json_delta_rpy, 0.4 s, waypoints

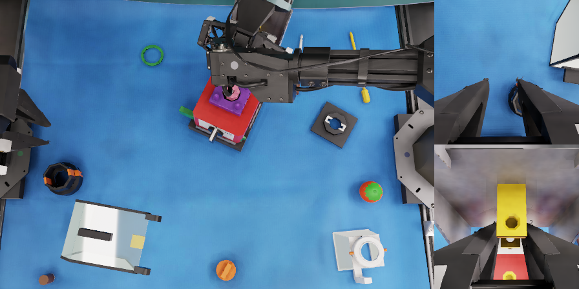R 193 -69 156, 62 -30 -73, -41 -91 2, 16. L -9 262 227, 0 -49 -87, -100 -1 1, 22. Camera -153 3 790, 22 -1 -97, 1 -100 1

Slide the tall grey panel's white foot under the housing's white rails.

{"right": {"position": {"x": -0.1, "y": 0.1, "z": -3.7}, "rotation": {"roll": 0.4, "pitch": -0.2, "yaw": -0.3}, "grip": 0.00}, "left": {"position": {"x": 0.0, "y": 0.1, "z": -0.1}, "rotation": {"roll": 0.1, "pitch": 0.0, "yaw": 0.1}, "grip": 0.34}}
